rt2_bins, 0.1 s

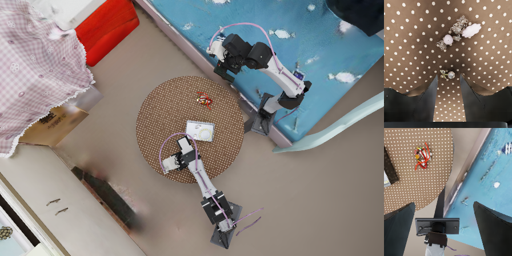R 279 -354 307, 48 2 -88, 1 -100 -1, 87. L 319 78 25, 32 25 -92, 69 -72 4, 34. Camera 272 69 1405, 5 -11 -99, -93 -36 -1

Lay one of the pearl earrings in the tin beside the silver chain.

0 128 128 128 128 128 128 0 128 128 127 128 128 128 155
